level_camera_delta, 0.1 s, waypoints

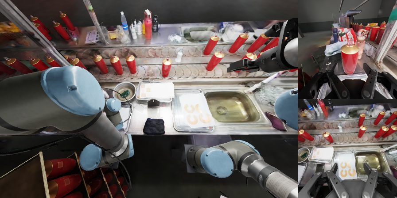R 384 336 305, 2 87 49, 100 0 -4, 87. L -475 625 264, -89 41 17, 21 4 98, 87. Camera 766, -3 89 45, 100 3 0

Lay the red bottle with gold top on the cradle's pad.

R500500500500500500501 L446527513500500500501
